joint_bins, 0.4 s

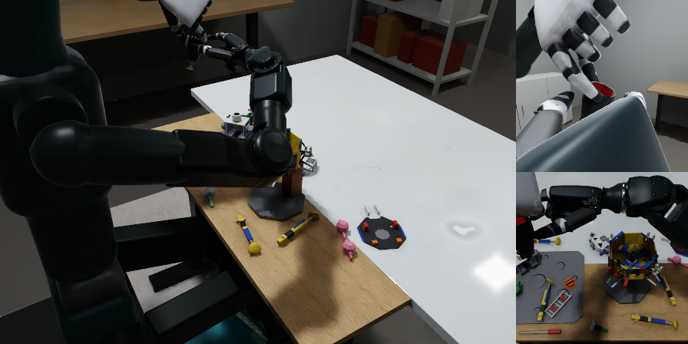R joints -73 -16 40 16 37 8 38, 383 160 397, -56 82 14, 82 57 -1, 62, tips -25 37 215, -19 113 209, -28 67 143, -46 80 131, -69 90 130. L joints -155 60 -130 -34 -3 1 -21, 373 166 404, 34 17 -93, 59 -81 6, 43, tips 5 61 219, 0 123 214, 16 74 153, 34 84 140, 58 94 142. Camera -34 -789 747, 42 69 -58, 85 -52 -1

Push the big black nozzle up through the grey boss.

126 128 133 125 131 129 122 179 128 128 128 128 128 128 128 128 128 128 128 128 128 128 128 128 128 128 128 128 128 128 0 128 128 128 128 128 128 128 128 128 128 128 128 128 128 128
